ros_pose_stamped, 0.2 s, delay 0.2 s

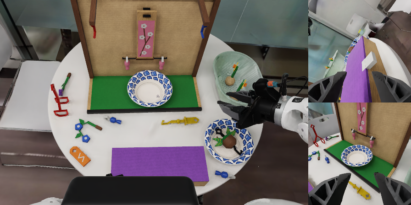R 387 -267 252, 67 57 -48, 65 -76 0, 32. L 188 -26 92, 32 -93 -20, -53 0 -85, 36. Camera 3 -3 847, 53 -8 -84, -6 -100 6
right_pose: {position: {x: 0.3873, y: -0.2667, z: 0.2524}, orientation: {x: -0.806, y: -0.296, z: -0.480, w: 0.179}}
right_gripper: {position: 0.0324}
left_pose: {position: {x: 0.1877, y: -0.0259, z: 0.0918}, orientation: {x: 0.322, y: -0.704, z: 0.630, w: 0.062}}
left_gripper: {position: 0.0359}

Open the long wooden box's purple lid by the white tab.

right_pose: {position: {x: 0.3873, y: -0.2668, z: 0.2523}, orientation: {x: -0.806, y: -0.296, z: -0.480, w: 0.179}}
right_gripper: {position: 0.0329}
left_pose: {position: {x: 0.1795, y: -0.0314, z: 0.0817}, orientation: {x: 0.281, y: -0.729, z: 0.622, w: 0.048}}
left_gripper: {position: 0.0345}
